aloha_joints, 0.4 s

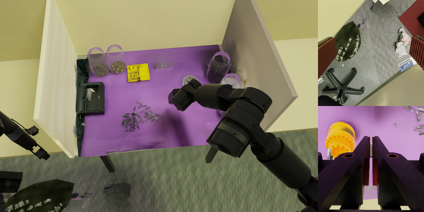R joints -126 -106 105 -91 9 -17 40, 602 -106 94, 39 13 -91, -4 99 12, 3. L joints 43 63 -94 -113 -65 142 -17, 379 452 187, 2 -4 -100, -69 -72 2, 86. Camera -13 23 1155, 49 -5 -87, -10 -100 0
[0.754, 1.098, -1.635, -1.964, -1.135, 2.478, -0.303, 1.00, -2.204, -1.844, 1.830, -1.583, 0.163, -0.304, 0.700, 0.03]

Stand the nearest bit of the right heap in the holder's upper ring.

[0.754, 1.098, -1.635, -1.964, -1.135, 2.478, -0.303, 1.00, -2.178, -1.842, 1.785, -1.565, 0.102, -0.423, 0.661, 0.00]
